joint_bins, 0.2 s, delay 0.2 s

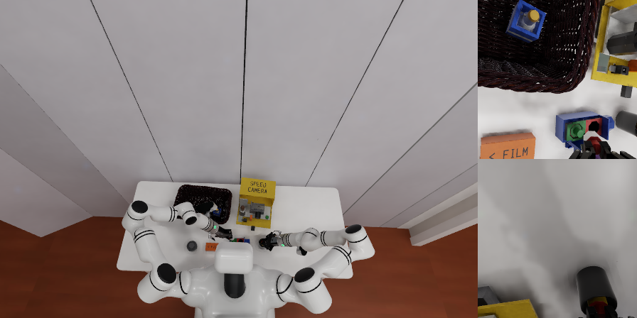R joints 45 66 2 100 71 -6 -15, 251 -139 65, 15 50 -85, -96 28 0, 13. L joints -62 -71 -13 -99 83 -27 -61, 258 40 110, -2 -49 -87, 6 -87 49, 12. Camera -96 -8 1435, 52 1 -85, 4 -100 1

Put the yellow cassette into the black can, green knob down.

128 128 130 128 127 127 127 112 128 128 128 128 128 128 128 0
